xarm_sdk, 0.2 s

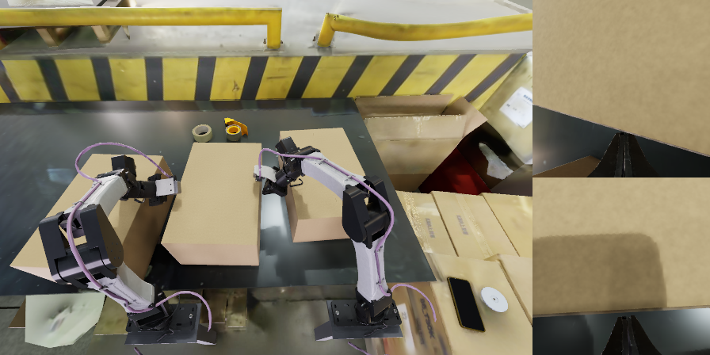R 383 -10 154, 1 61 -79, 99 -9 -6, 0. L 385 318 168, 45 -55 -70, -88 -14 -45, 0. Camera -98 -6 839, 63 -1 -78, -2 -100 0
right.set_servo_cartesian([383.1, -10.1, 153.8, -175.9, -37.4, 82.6])
right.set_gripper_position(0)
left.set_servo_cartesian([384.8, 318.4, 168.4, -147.4, -33.4, -100.3])
left.set_gripper_position(0)

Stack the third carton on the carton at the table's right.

right.set_servo_cartesian([381.2, -9.2, 159.7, -175.7, -38.8, 82.5])
left.set_servo_cartesian([386.1, 319.4, 160.8, -148.2, -33.9, -100.1])
